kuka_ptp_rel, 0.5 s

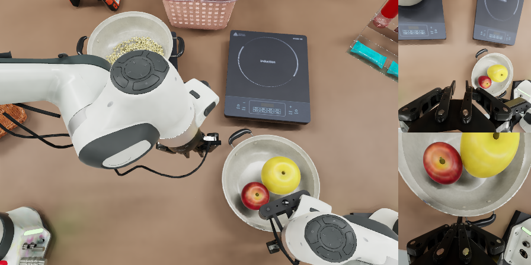R joints 44 -12 54 -168 27 153 51, -5 -226 64, -4 -10 -99, 33 -94 8, 0. L joints -5 -4 -64 -133 -11 140 -61, 193 20 226, 0 -17 -98, 1 -98 17, 31. Camera 8 2 853, 35 1 -94, 1 -100 -1

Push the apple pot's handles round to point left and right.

R: PTP_REL {A1 -3.30, A2 -2.41, A3 -5.94, A4 -1.99, A5 -2.13, A6 -8.19, A7 -2.31}
L: PTP_REL {A1 0.37, A2 2.51, A3 -0.91, A4 -0.14, A5 3.76, A6 2.03, A7 -2.97}
L: GRIP(31.2)
